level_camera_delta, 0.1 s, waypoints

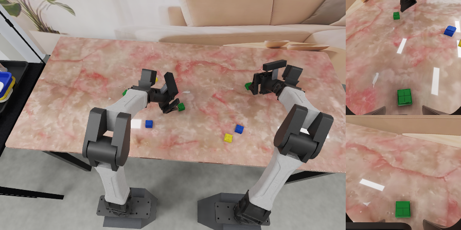R 421 736 544, -23 57 79, 96 -1 28, 65. L 12 721 438, 79 56 26, 25 8 -96, 62. Camera 787, 1 89 46, 100 -1 0

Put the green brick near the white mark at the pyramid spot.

R500499500499501500499 L497504499496489498501
